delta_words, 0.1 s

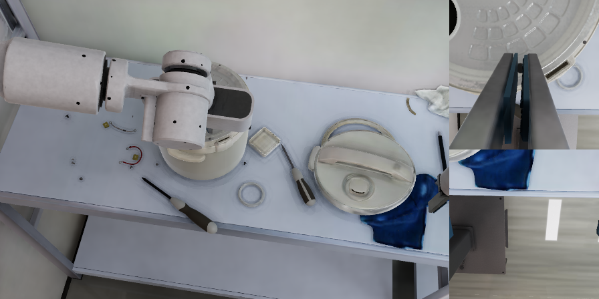R 405 771 292, -2 100 3, 99 2 -13, 94. L -32 757 446, 4 95 30, 99 1 -16, 3. Camera 983, 0 88 47, 100 0 0

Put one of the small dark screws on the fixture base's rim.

R left 1 up 2 away 1 tipaway 0 L down 8 ccw 1 close 3
